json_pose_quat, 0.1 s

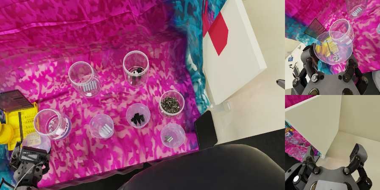R 354 -440 347, 88 39 -28, 40 -92 -2, 121. L 326 371 176, 87 -5 -49, -33 -80 -51, 88. Camera 195 36 1046, 25 -6 -97, -23 -97 0
{"right": {"position": [0.354, -0.440, 0.347], "rotation": [0.130, -0.784, -0.158, -0.586], "gripper": 0.121}, "left": {"position": [0.326, 0.371, 0.176], "rotation": [0.139, -0.814, 0.288, -0.486], "gripper": 0.088}}

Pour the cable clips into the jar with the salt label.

{"left": {"position": [0.355, 0.394, 0.194], "rotation": [0.215, -0.798, 0.346, -0.444], "gripper": 0.075}}
